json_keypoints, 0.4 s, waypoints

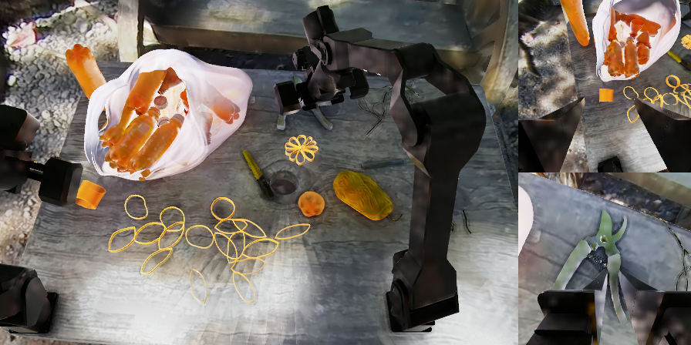R 436 -182 18, 32 9 -94, 27 -96 0, 14. L 189 266 160, 50 -16 -85, -29 -96 1, 73. Camera -137 -64 718, 50 0 -87, 0 -100 0
{"right": {"points": [397.6, -192.0, 131.2, 431.5, -165.2, 17.9, 440.9, -198.2, 18.1]}, "left": {"points": [129.6, 285.5, 261.8, 175.8, 222.0, 159.8, 203.1, 310.6, 159.2]}}

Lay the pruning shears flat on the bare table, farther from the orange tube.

{"right": {"points": [399.0, -192.5, 129.5, 430.3, -157.8, 16.2, 443.8, -205.9, 16.2]}, "left": {"points": [129.5, 285.4, 261.7, 175.7, 222.1, 159.8, 203.1, 310.3, 159.3]}}
